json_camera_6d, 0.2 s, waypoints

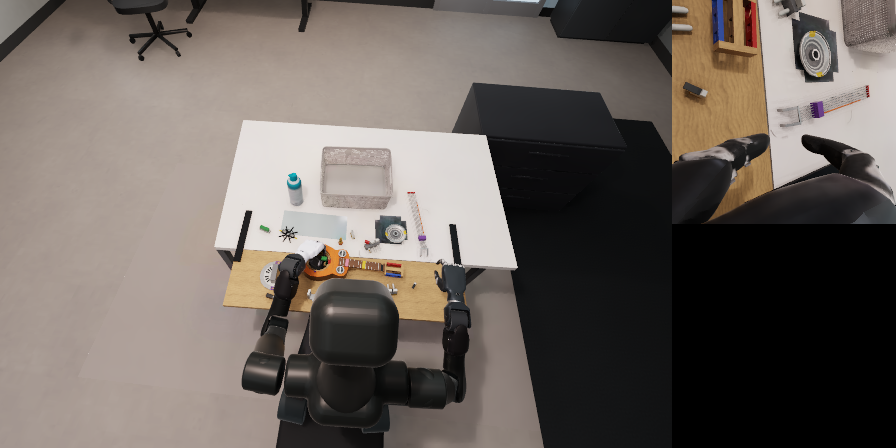R 374 163 1207, -29 -18 94, 14 -98 -14, 23, tips -16 95 167, -16 143 177, -33 104 137, -39 104 115, -53 104 115. L -54 140 1325, 54 60 59, 42 -80 43, 15, tips 42 112 146, 41 157 144, 50 116 106, 63 116 91, 86 113 82. Camera 1286, 2 -52 -86
{"right": {"position": [0.374, 0.163, 1.207], "rotation": [-0.947, -0.094, -0.308, 0.143, -0.979, -0.142], "gripper": 0.023, "thumb": [-0.016, 0.095, 0.167], "index": [-0.016, 0.143, 0.177], "middle": [-0.033, 0.104, 0.137], "ring": [-0.039, 0.104, 0.115], "little": [-0.053, 0.104, 0.115]}, "left": {"position": [-0.054, 0.140, 1.325], "rotation": [-0.731, -0.020, 0.682, 0.421, -0.801, 0.427], "gripper": 0.015, "thumb": [0.042, 0.112, 0.146], "index": [0.041, 0.157, 0.144], "middle": [0.050, 0.116, 0.106], "ring": [0.063, 0.116, 0.091], "little": [0.086, 0.113, 0.082]}}

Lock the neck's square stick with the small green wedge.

{"right": {"position": [0.374, 0.162, 1.207], "rotation": [-0.946, -0.091, -0.312, 0.142, -0.979, -0.144], "gripper": 0.029, "thumb": [-0.016, 0.096, 0.167], "index": [-0.016, 0.143, 0.177], "middle": [-0.033, 0.104, 0.137], "ring": [-0.039, 0.104, 0.115], "little": [-0.053, 0.104, 0.115]}, "left": {"position": [-0.054, 0.143, 1.335], "rotation": [-0.753, -0.014, 0.658, 0.423, -0.777, 0.466], "gripper": 0.000, "thumb": [0.042, 0.111, 0.147], "index": [0.041, 0.157, 0.144], "middle": [0.050, 0.116, 0.106], "ring": [0.063, 0.116, 0.091], "little": [0.086, 0.113, 0.082]}}
